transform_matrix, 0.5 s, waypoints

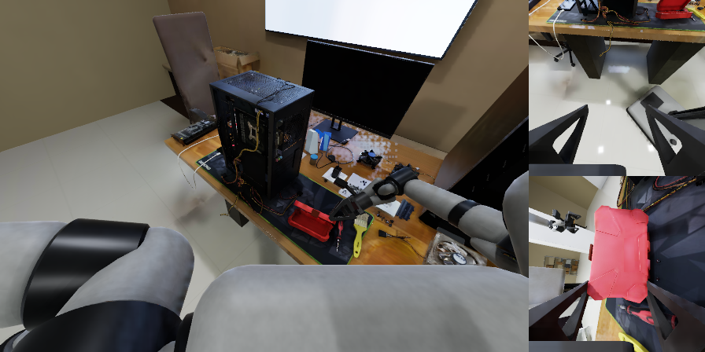R 410 -173 69, -27 85 -45, 53 -26 -81, 83. L 200 397 87, 63 -48 -61, -61 -80 0, 89. Base. Camera 62 61 634, 70 0 -72, 0 -100 0
right matrix: 0.804 0.527 -0.274 0.410 0.461 -0.262 0.848 -0.173 0.375 -0.809 -0.453 0.069; gripper: 0.083
left matrix: 0.485 -0.606 0.630 0.200 -0.371 -0.795 -0.480 0.397 0.792 -0.001 -0.611 0.087; gripper: 0.089
base: 0.000 0.000 0.000

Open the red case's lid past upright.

right matrix: 0.800 0.532 -0.277 0.411 0.465 -0.258 0.847 -0.170 0.379 -0.806 -0.454 0.071; gripper: 0.072
left matrix: 0.480 -0.599 0.641 0.201 -0.360 -0.801 -0.479 0.397 0.800 -0.001 -0.600 0.088; gripper: 0.090
base: 0.000 0.000 -0.001
